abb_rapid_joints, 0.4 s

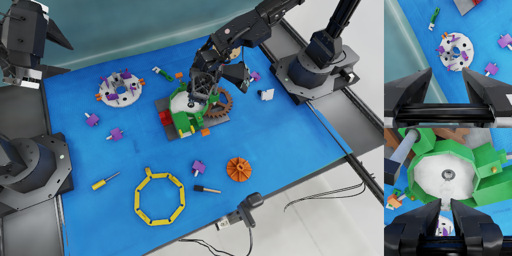R joints 0 11 15 -12 49 -144, 32 -31 110, 17 22 -96, -88 48 -4, 11. L joints 21 -46 36 0 63 60, 88 243 298, 22 -54 -81, -72 47 -51, 40. Camera -331 135 646, 42 -20 -89, -39 -92 2
T_ROB_R: MoveAbsJ [0.2,11.4,14.9,-12.2,49.1,-144.4], vmax, fine, tool0;
T_ROB_R: g_MoveTo 10.9;
T_ROB_L: MoveAbsJ [20.9,-45.6,35.9,0.2,63.4,59.7], vmax, fine, tool0;
T_ROB_L: g_MoveTo 39.8;

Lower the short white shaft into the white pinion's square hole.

T_ROB_R: MoveAbsJ [0.3,11.9,15.0,-12.4,48.8,-144.5], vmax, fine, tool0;
T_ROB_R: g_MoveTo 0.0;
T_ROB_L: g_MoveTo 40.5;
